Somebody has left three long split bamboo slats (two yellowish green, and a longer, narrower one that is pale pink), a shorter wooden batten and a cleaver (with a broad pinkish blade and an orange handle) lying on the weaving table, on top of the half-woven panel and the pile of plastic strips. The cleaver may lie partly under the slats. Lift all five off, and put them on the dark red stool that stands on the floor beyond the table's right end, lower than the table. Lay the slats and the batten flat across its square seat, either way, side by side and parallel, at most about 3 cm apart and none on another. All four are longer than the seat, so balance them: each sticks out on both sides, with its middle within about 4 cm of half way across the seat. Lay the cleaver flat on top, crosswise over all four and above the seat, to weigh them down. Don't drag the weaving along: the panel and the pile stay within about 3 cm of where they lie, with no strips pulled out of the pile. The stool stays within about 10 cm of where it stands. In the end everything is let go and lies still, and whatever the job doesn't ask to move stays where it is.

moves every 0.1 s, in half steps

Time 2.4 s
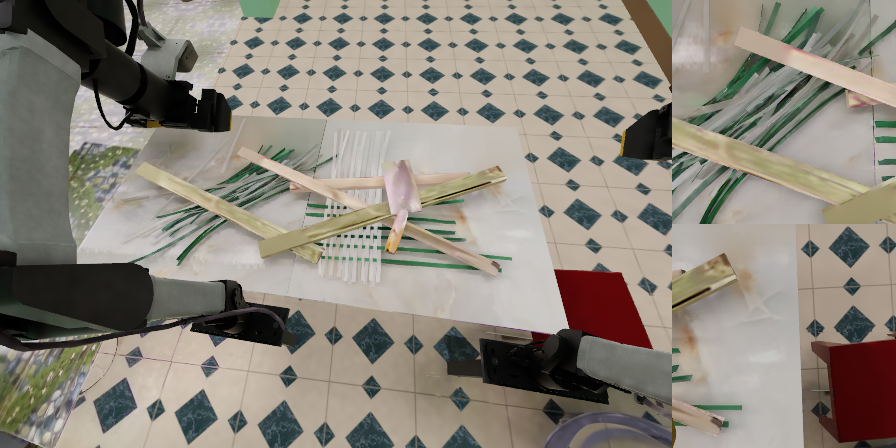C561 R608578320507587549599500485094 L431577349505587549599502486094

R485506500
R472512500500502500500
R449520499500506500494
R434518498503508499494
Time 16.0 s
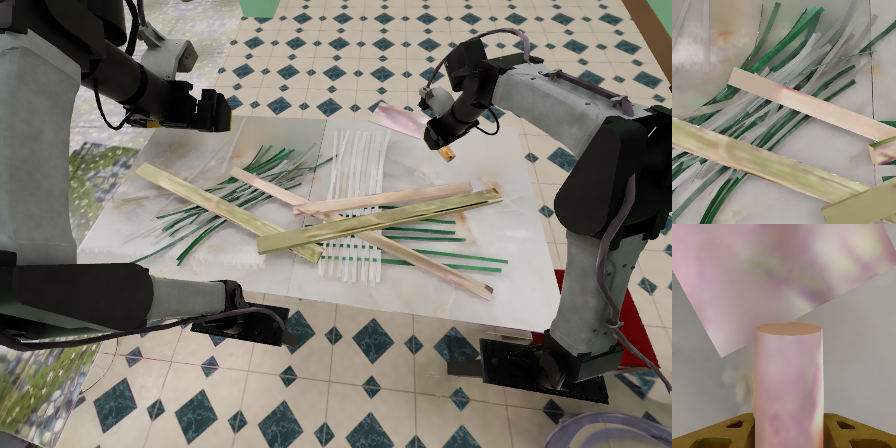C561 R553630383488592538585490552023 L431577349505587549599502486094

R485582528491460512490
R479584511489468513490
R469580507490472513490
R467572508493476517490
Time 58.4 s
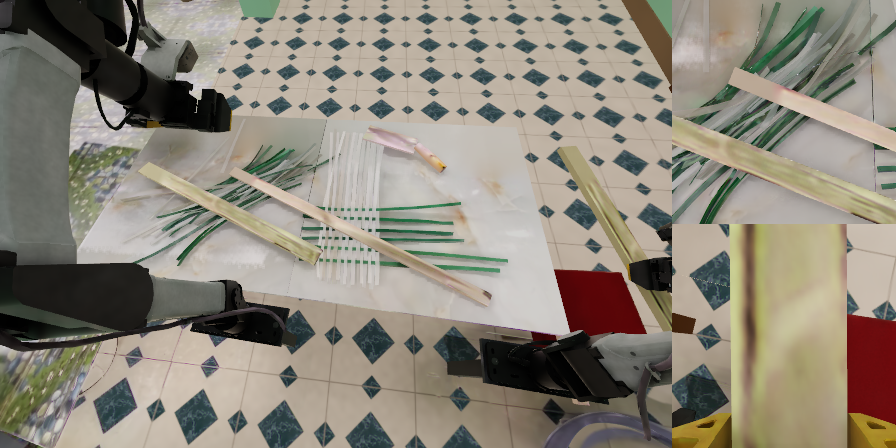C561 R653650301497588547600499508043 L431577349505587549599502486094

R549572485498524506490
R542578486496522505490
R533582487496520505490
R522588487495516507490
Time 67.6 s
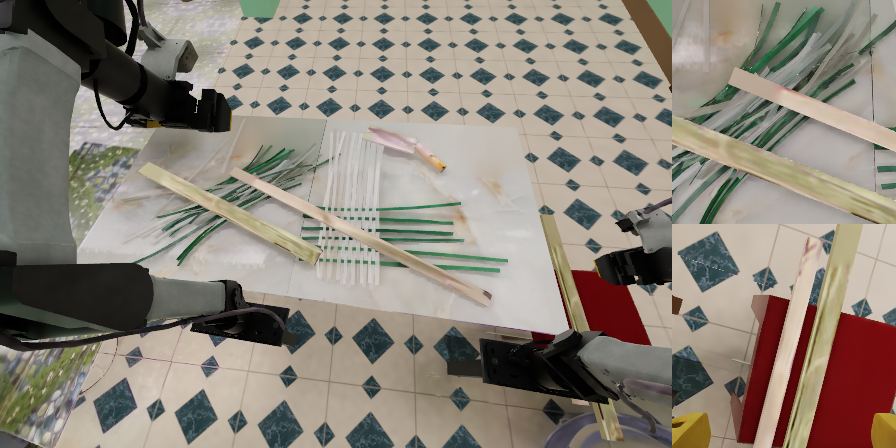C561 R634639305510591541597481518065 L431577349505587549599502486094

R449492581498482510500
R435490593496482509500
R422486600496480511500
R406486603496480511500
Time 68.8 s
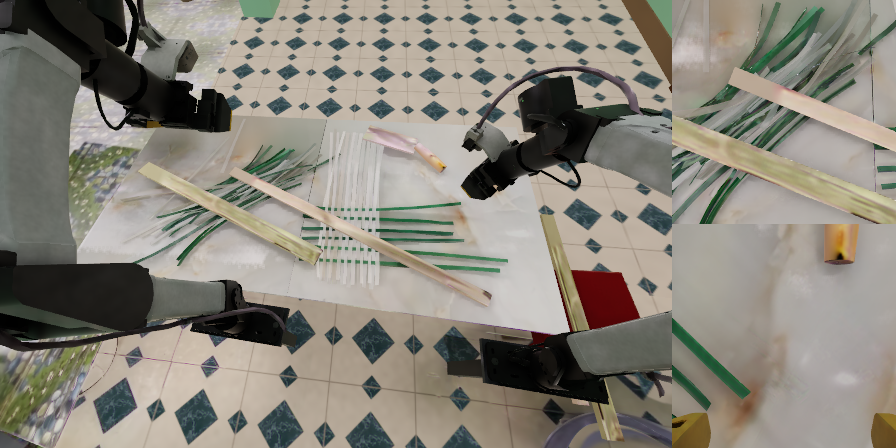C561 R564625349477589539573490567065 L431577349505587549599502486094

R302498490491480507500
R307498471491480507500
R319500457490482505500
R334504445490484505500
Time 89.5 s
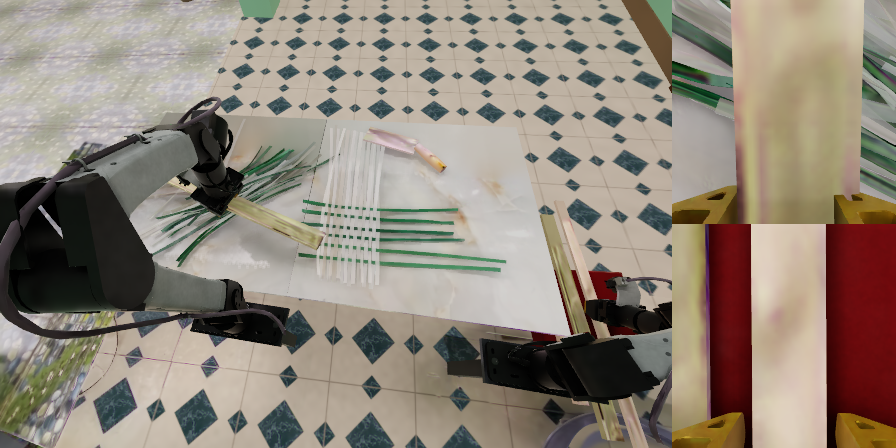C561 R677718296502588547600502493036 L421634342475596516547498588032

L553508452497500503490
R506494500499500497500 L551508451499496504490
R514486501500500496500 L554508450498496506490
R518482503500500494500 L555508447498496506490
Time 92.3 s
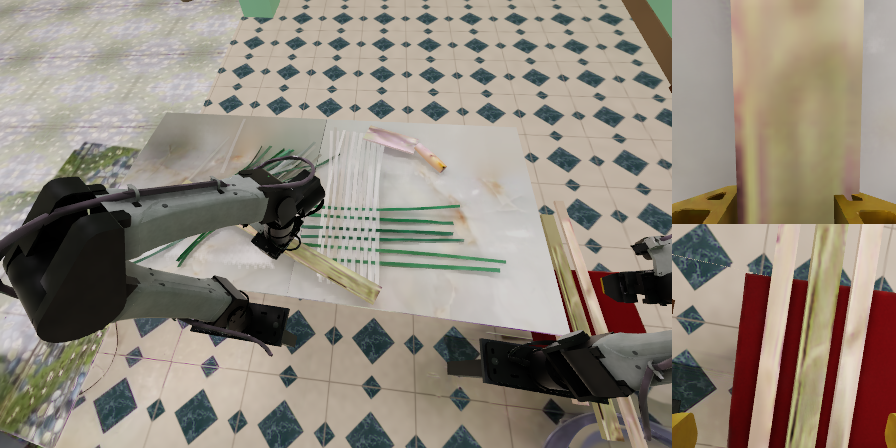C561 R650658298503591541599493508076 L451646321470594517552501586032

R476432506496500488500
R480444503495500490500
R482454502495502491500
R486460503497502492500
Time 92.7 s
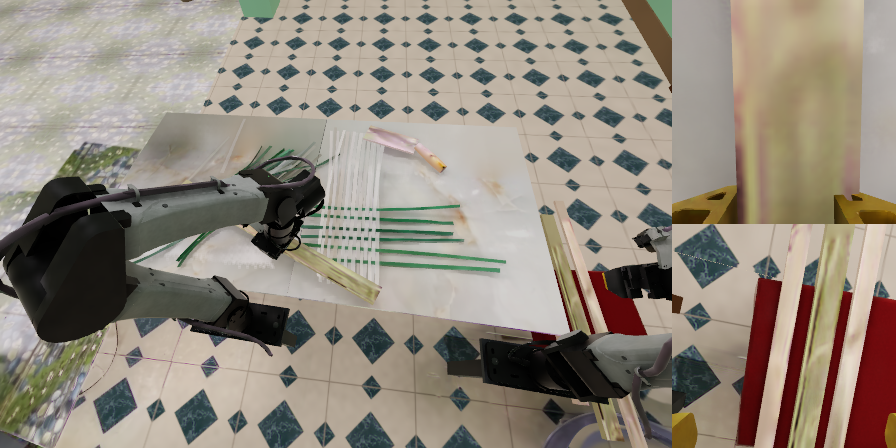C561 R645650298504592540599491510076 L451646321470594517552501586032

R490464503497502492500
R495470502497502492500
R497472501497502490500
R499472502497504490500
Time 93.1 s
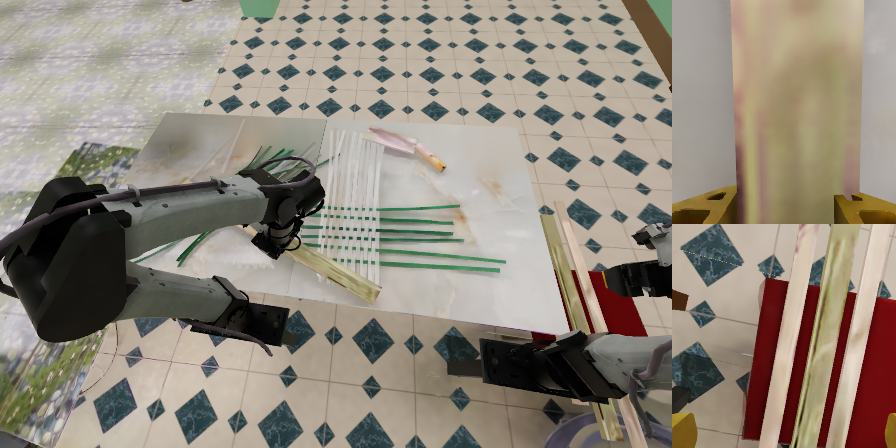C561 R643648298504592539599491511076 L451646321470594517552501586032

R497470503499504491500
R497472503498502493500
R499476502498502493500
R503480503498504493500
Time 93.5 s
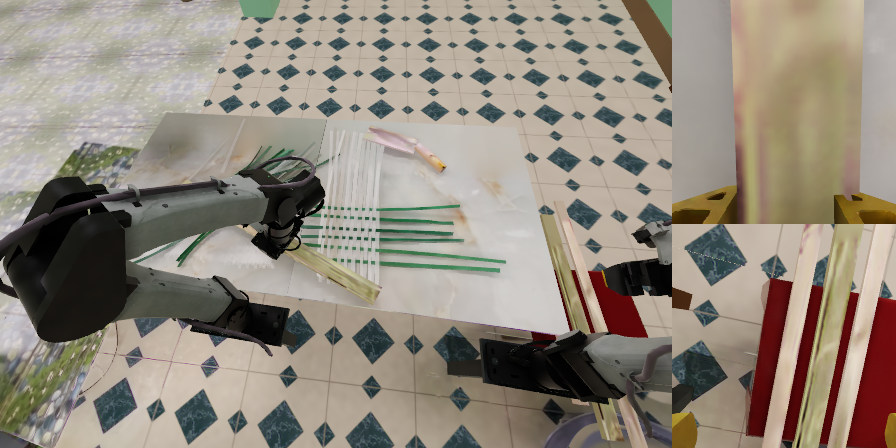C561 R641646298504592539599491511076 L451646321470594517552501586032

R507480505499504491500
R507482503499504491500
R507482503499504491500
R507484503499502491500
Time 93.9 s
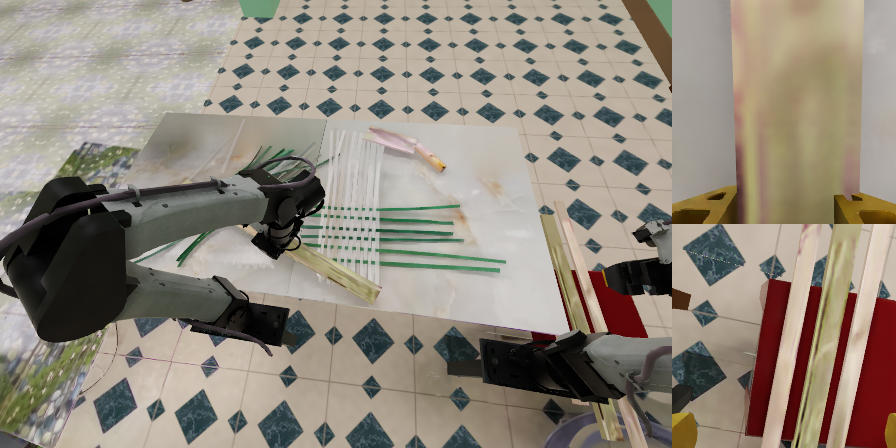C561 R641645298505592539599491511076 L451646321470594517552501586032

R507484503499502491500
R506488500498502493500
R506492500
R504496500
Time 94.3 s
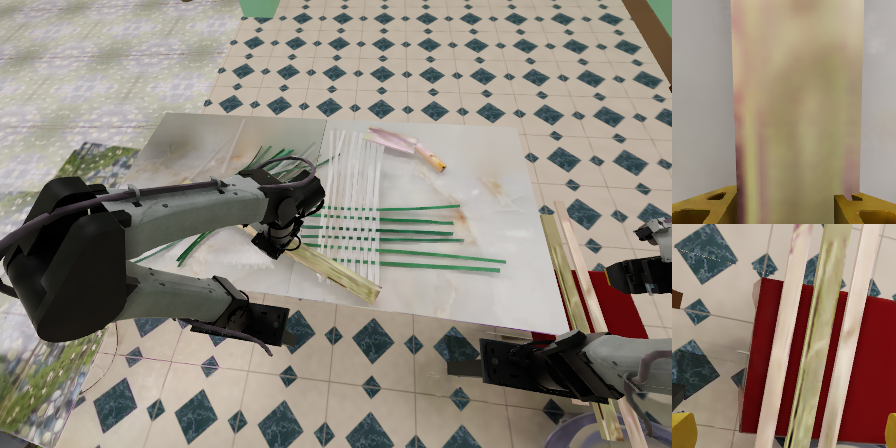C561 R642644298508592538599487510076 L451646321470594517552501586032

R504498501
R501496503
R501496503
R501496503
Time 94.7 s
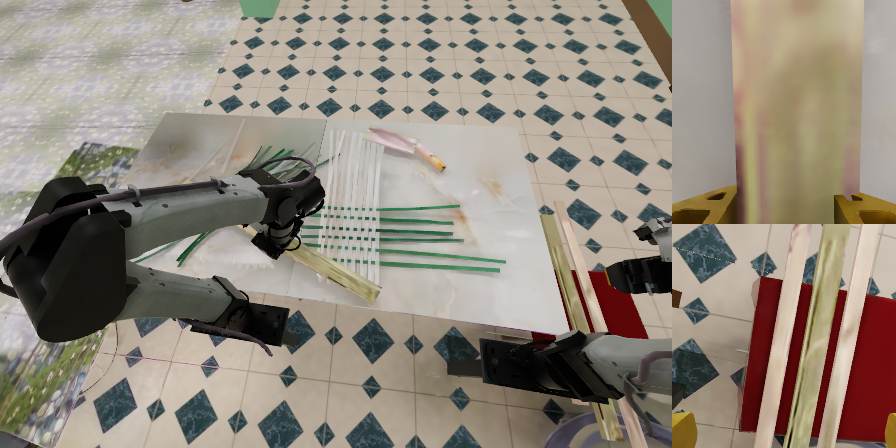C561 R642644298508592538599487510076 L451646321470594517552501586032

hold
hold
R490494509502498501500 L500500500500500500539
R476492516502496501500 L500500500501500498539
R454486529503492503500 L500500500501500498531
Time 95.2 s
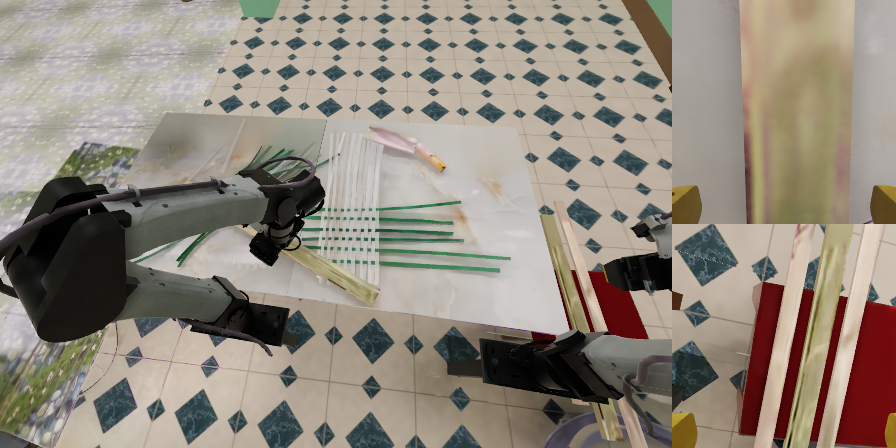C561 R640642301508592539598486512076 L451646321470594517552501586069

R437484535502490505500
R436490531500492504500
R433494527500492506500
R426498524497494507500
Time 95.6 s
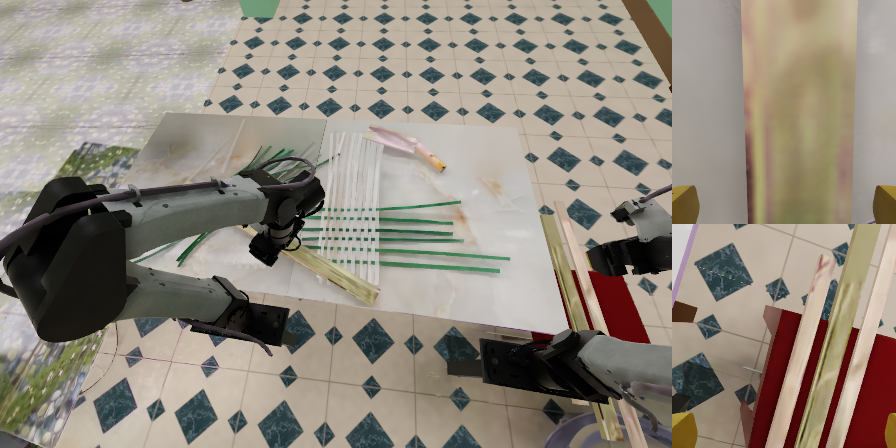C561 R630638308505591541597486520076 L451646321470594517552501586070

R424500524497492507500
R424498524499494508500 L506484507507500494500
R423498521497494507500 L514470514513500488500
R426500518497494507500 L516462519517500485500
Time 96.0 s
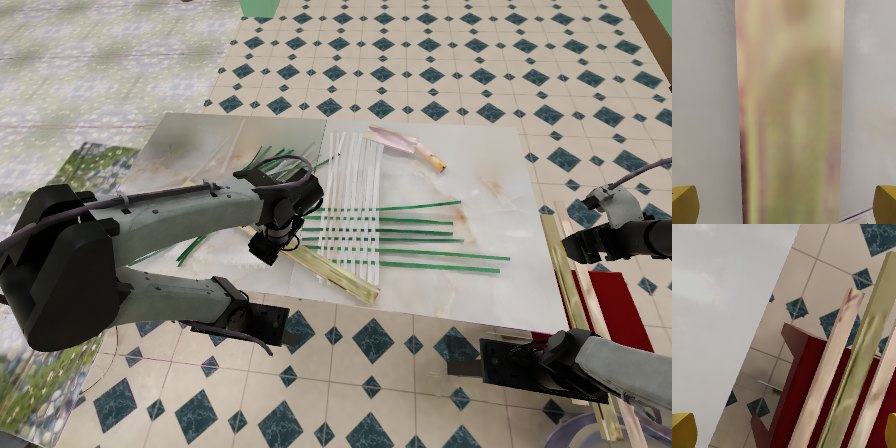C561 R619635314501590543595486527076 L451644321472594520552497586070

R424500517497494507500 L513458516517500483500
R423500515495496507500 L510456513520500482500
R426500514495496507500 L508456507520500482500
R428500514495496507500 L499452497503500497500
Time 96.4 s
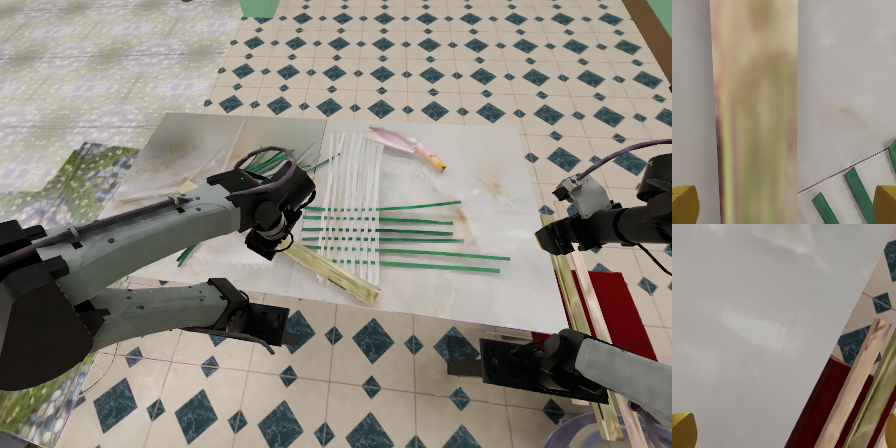C561 R606633318495590543593488535076 L453638323482593531551482584070

R427496516496496505500 L487448489485500511500
R431494518496496505500 L491440494481500516500
R432488520499496504500 L491430518487506512500
R432482525501496503500 L476430527489510511500
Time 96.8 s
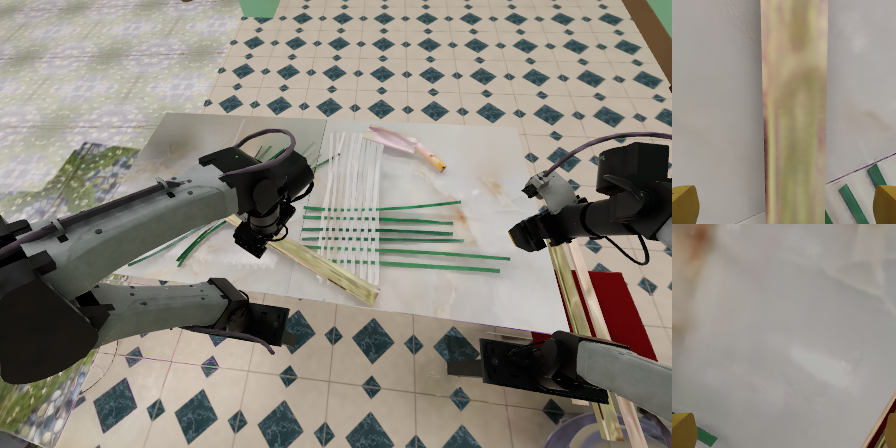C561 R590632321489591541590491543076 L449629321474594521552496585070

R435478528503496503500 L470432533492514510500
R433478527501498503500 L460436540497520507500
R431482527501496503500 L450440545499524508500
R432486525499496502500 L444442543502528507500
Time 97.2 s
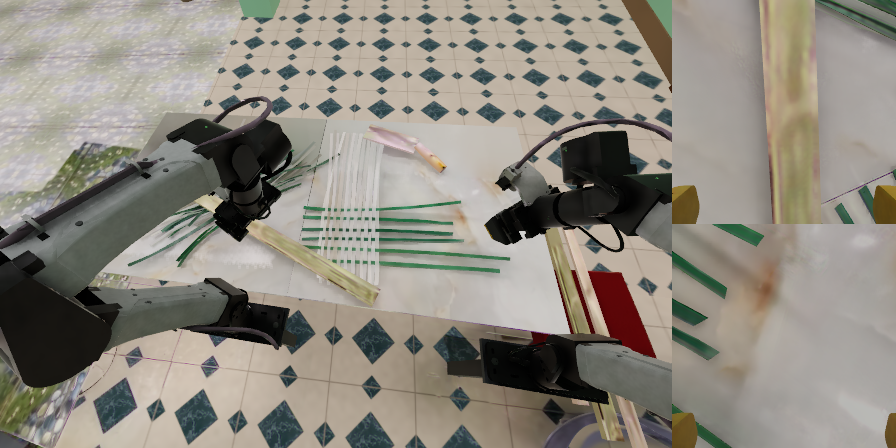C561 R577629324485590541587492549076 L442621326472594520556500583070

R431490522499496502500 L442436544502530507500
R428488523499496502500 L439432545504532506500
R430488524501498503500 L442434544504532506500
R428486525501498503500 L443438540502534505500
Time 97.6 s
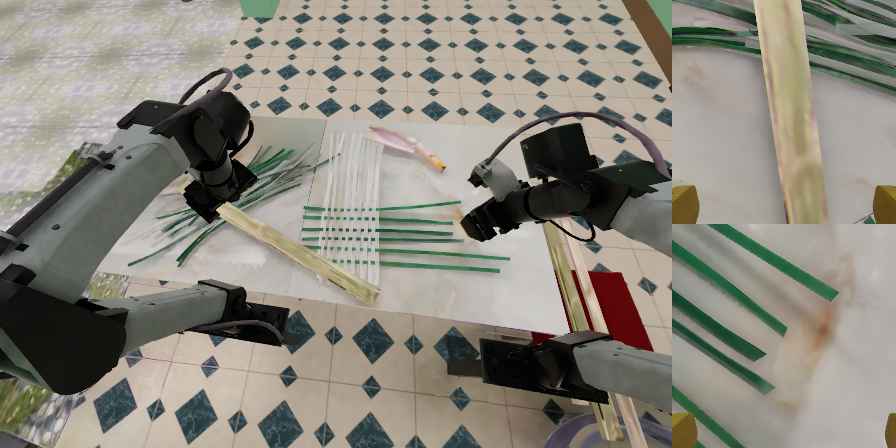C561 R564627326480590540583494555076 L431613332471593523564501577070

R426486524501496503500 L447436541503536503500
R428486525501496503500 L451438543504534501500
R427488523502496501500 L451438547504536501500
R423490521502496501500 L449440549504536501500
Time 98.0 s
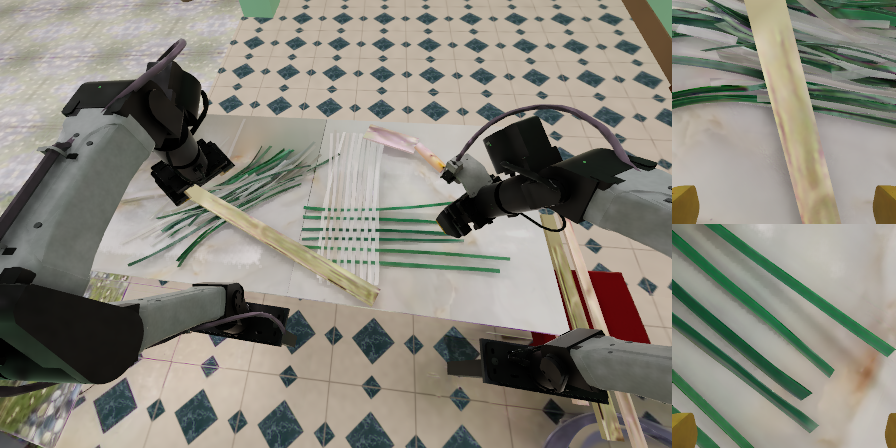C561 R551625327477589538580495560076 L420604337472592528572501570070

R423490521504496501500 L450444549501534503500
R422490519503496503500 L450444549502534501500
R420490518503496503500 L450442549504534501500
R422490519501496503500 L451444547504534500500
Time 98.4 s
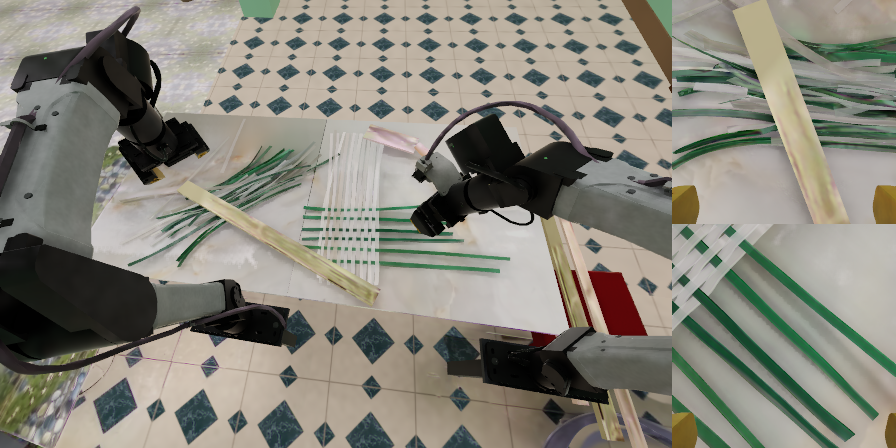C561 R537623328473589537576496565076 L410596344474591532579501561070

R421492516502494501500 L454446546504534500500
R417494514502494501500 L455448544503532499500
R420496511502494501500 L458452541503532499500
R421498510502494501500 L468460537504526500500
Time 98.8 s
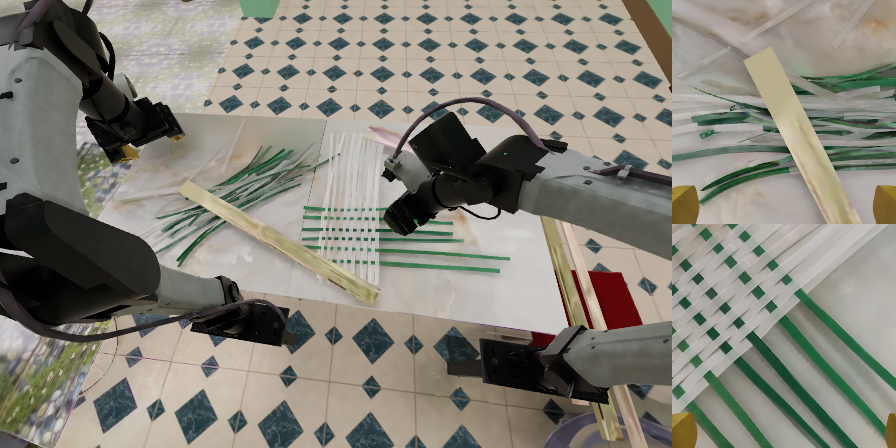C561 R525621328469588536572497570076 L402590349476590535585502553070

R419498509502496501500 L477466530504522500500
R420498507502496501500 L485472522503518497500
R419498504502494501500 L491480518503514497500
R419500503500494500500 L497486514503510497500
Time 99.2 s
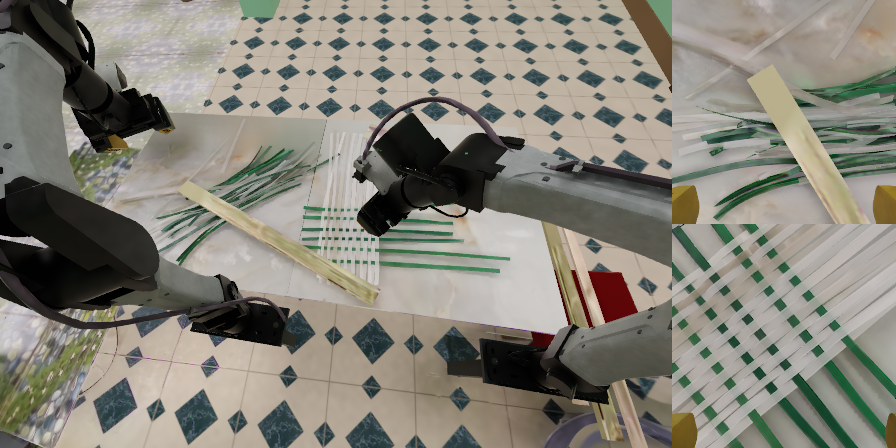C561 R509619327465587535567497574076 L398586351478590538589503546070

R422502501500494500500 L502488512503508497500
R420504501500494500500 L500488511504504495500
R418506500500494500500 L500488511504504495500
R421506499500494500500 L500490511
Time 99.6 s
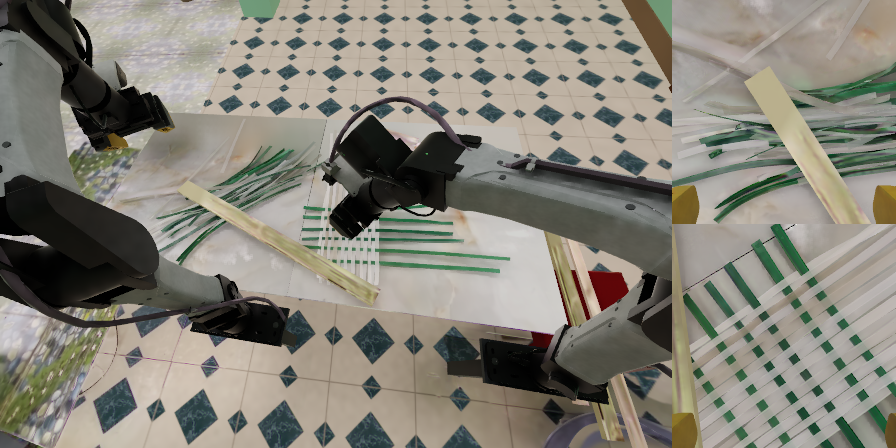C561 R496618326461586533563499578076 L398586352479590539590502544070

R420508496500494500500 L501492509
R418508496501494498500 L500496504
R420508496501496498500
R418510496501496498500
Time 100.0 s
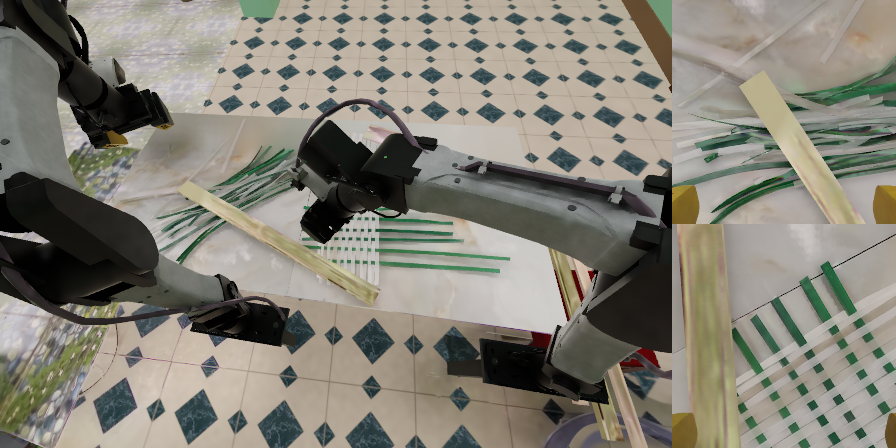C561 R482617323459586530558499581076 L399585353481590540590500543070

R416512495500496500500
R419512494500494500500
R428516493
R439516497501496498500
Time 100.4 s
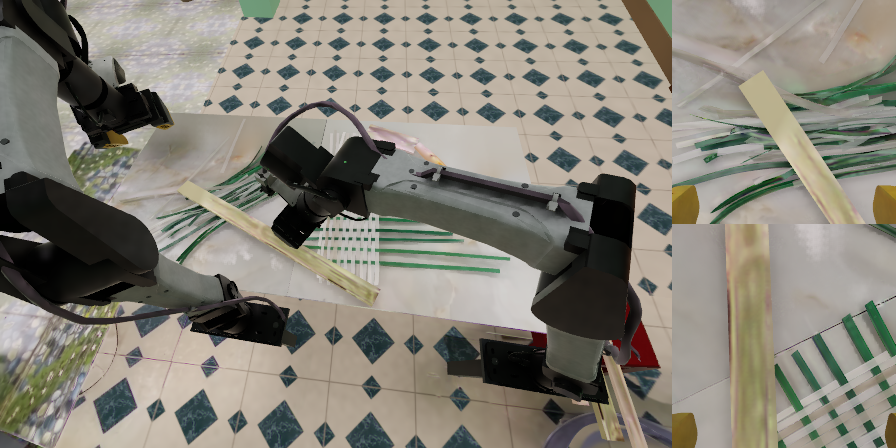C561 R471616321457586528555500584076 L399585353481590540590500543070

R448516501
R458518503501498498500
R464518503
R473520504
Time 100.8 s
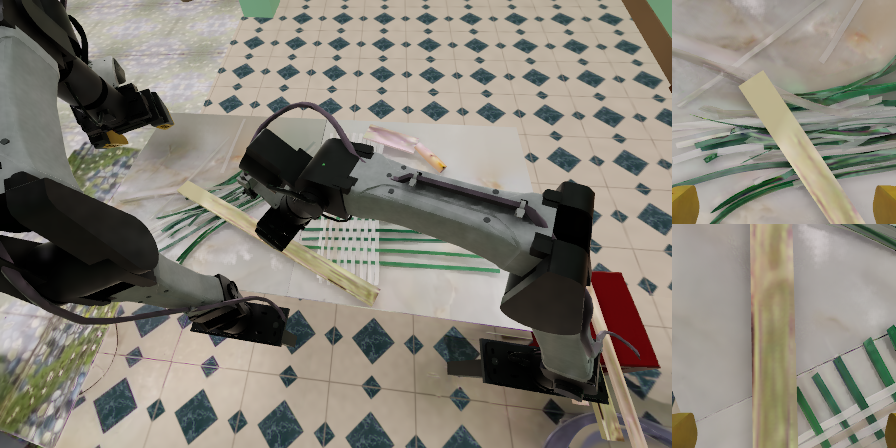C561 R463615319455585527553501585076 L399585353481590540590500543070

R474522505500500496500
R477522504
R477522504501500496500
R477522504
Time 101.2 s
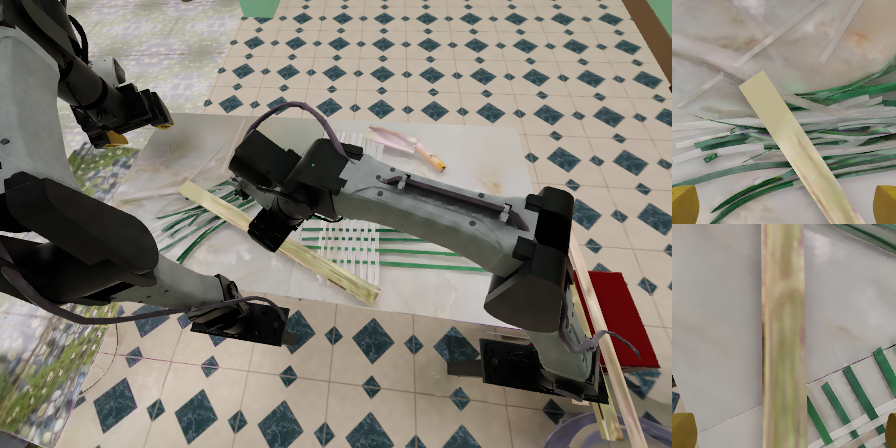C561 R460615319455585527552501585076 L399585353481590540590500543070

R479522505501498496500
R484524507
R490526509
R493526508
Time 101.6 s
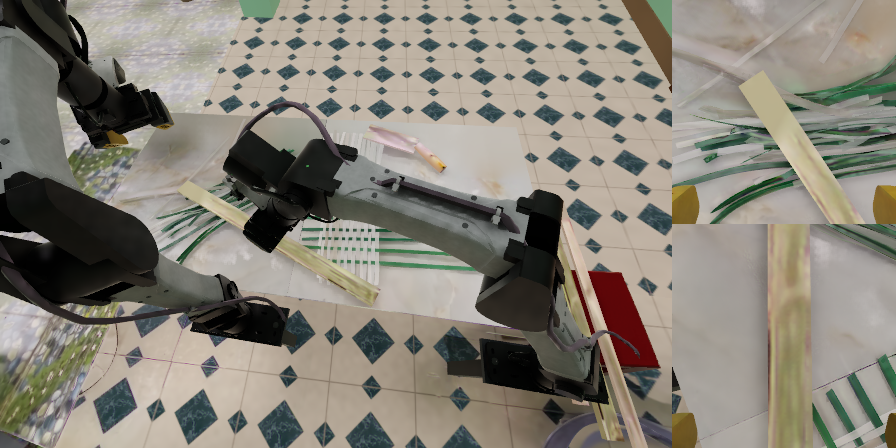C561 R458615318454585527552501586076 L399585353481590540590500543070

R493526506
R495526507
R495526507
R495522507
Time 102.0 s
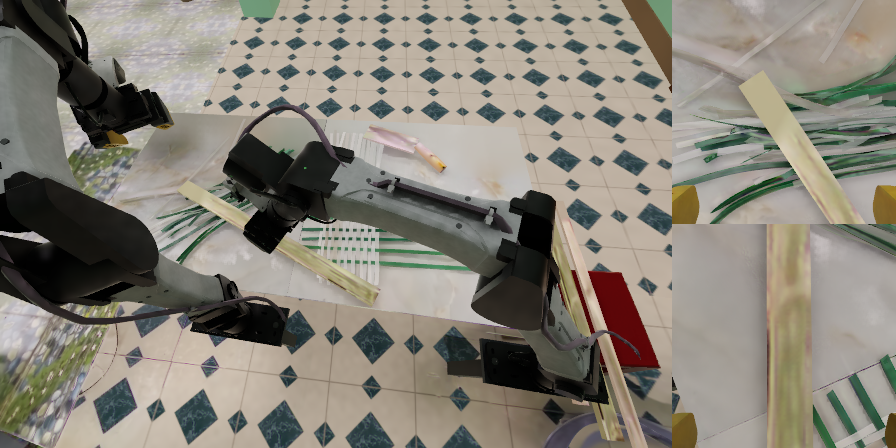C561 R458617319455586526552501586076 L399585353481590540590500543070

R496512505
R499502504
hold
hold
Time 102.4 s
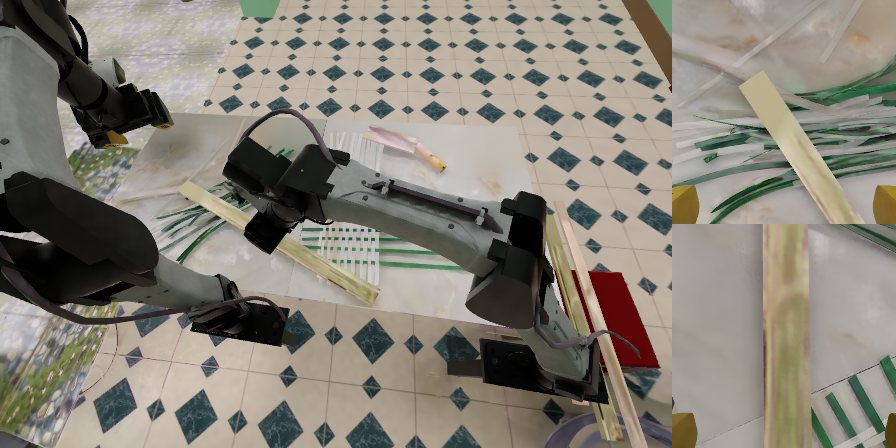C561 R457618319456586527552500585076 L399585353481590540590500543070

hold
R495508502
R490518505501500503500
R478544513502500505500
R472574517502500505500
R486588509
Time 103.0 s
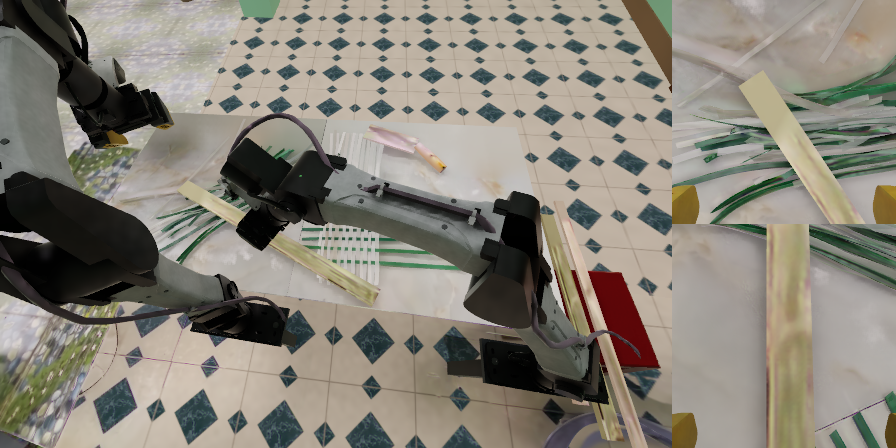C561 R452620322450581530552501585076 L399585353481590540590500543070

R490608509497498492500
R485602511499498497500
R484596513
R495596507497500492500
